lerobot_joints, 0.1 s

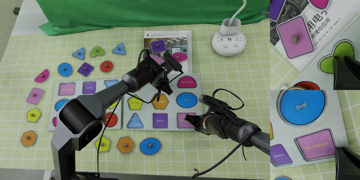R joints 38 89 -36 -3 24 59, 225 -131 23, 23 16 -96, -30 -93 -22, 5. L joints -40 121 -92 12 50 3, 386 13 57, 30 -10 -95, -73 -66 -16, 12. Camera 1 -5 837, 41 13 -90, 6 -99 -12
{"right_j1.pos": 37.9, "right_j2.pos": 89.4, "right_j3.pos": -35.9, "right_j4.pos": -2.9, "right_j5.pos": 24.5, "right_j6.pos": 58.7, "right_grip.pos": 5, "left_j1.pos": -40.1, "left_j2.pos": 120.5, "left_j3.pos": -91.9, "left_j4.pos": 11.8, "left_j5.pos": 50.2, "left_j6.pos": 3.5, "left_grip.pos": 12}

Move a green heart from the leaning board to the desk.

{"right_j1.pos": 37.7, "right_j2.pos": 90.1, "right_j3.pos": -35.6, "right_j4.pos": -2.8, "right_j5.pos": 24.3, "right_j6.pos": 58.7, "right_grip.pos": 4, "left_j1.pos": -40.3, "left_j2.pos": 116.8, "left_j3.pos": -92.8, "left_j4.pos": 10.1, "left_j5.pos": 55.9, "left_j6.pos": 3.9, "left_grip.pos": 8}
